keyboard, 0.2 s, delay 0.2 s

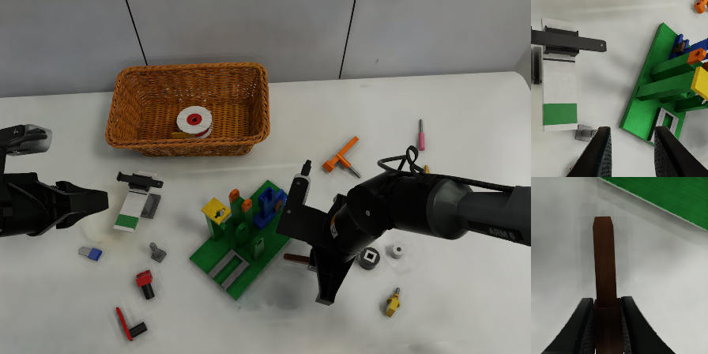R 80 634 231, -23 97 4, 24 2 97, 14. L -231 494 263, 55 70 47, 83 -52 -20, 23. Camera 684, 0 85 52, 100 0 0

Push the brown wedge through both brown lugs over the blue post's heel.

R> f6 w14 e7 x14 L> x1
